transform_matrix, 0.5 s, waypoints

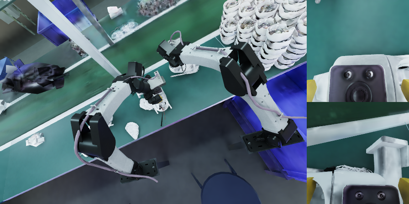R 514 -108 100, 61 -37 -70, -22 -93 31, 94. L 368 99 90, 15 -40 -90, -98 -15 -10, 94. Camera 6 6 719, 43 18 -89, -22 -93 -29
right matrix: 0.759 -0.218 0.613 0.514 0.036 -0.926 -0.375 -0.108 0.650 0.307 -0.696 0.100; gripper: 0.094
left matrix: 0.100 -0.984 0.150 0.368 -0.903 -0.153 -0.401 0.099 0.418 -0.096 -0.904 0.090; gripper: 0.094

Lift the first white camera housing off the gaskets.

right matrix: 0.762 -0.224 0.608 0.515 0.042 -0.919 -0.391 -0.114 0.646 0.324 -0.691 0.100; gripper: 0.054
left matrix: 0.101 -0.984 0.148 0.369 -0.903 -0.153 -0.401 0.099 0.417 -0.094 -0.904 0.090; gripper: 0.054
